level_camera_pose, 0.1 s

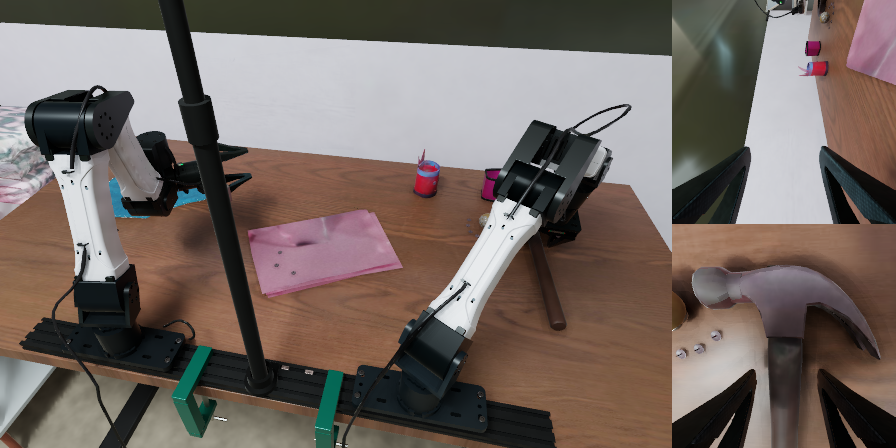R 457 628 724, -4 97 25, 98 9 -17, 55. L -203 479 800, 92 0 38, 0 100 -1, 60. Camera 655, 0 63 78, 100 0 0
R614657431496597525598509483055 L449620450592500538500600499060

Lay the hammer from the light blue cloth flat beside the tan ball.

R615649429496597524598508482055 L449620450592501538500600498060
